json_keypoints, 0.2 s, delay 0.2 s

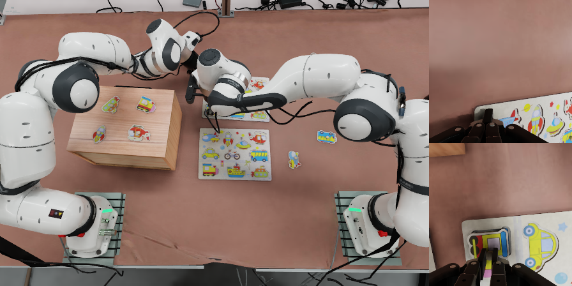R 441 63 23, -2 0 -100, 99 -17 -2, 12. L 615 88 20, -1 -51 -86, -1 -86 51, 0. Camera -52 39 1041, 31 2 -95, 0 -100 -2
{"right": {"points": [443.0, 62.7, 143.4, 425.3, 65.3, 23.6, 457.0, 59.9, 23.2]}, "left": {"points": [615.9, 148.5, 123.2, 615.1, 79.0, 24.9, 615.2, 96.6, 14.6]}}

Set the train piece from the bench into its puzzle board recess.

{"right": {"points": [444.2, 64.0, 137.3, 433.6, 66.7, 17.3, 453.3, 63.3, 17.2]}, "left": {"points": [615.2, 147.3, 108.7, 614.1, 79.0, 9.6, 614.2, 96.3, -0.4]}}
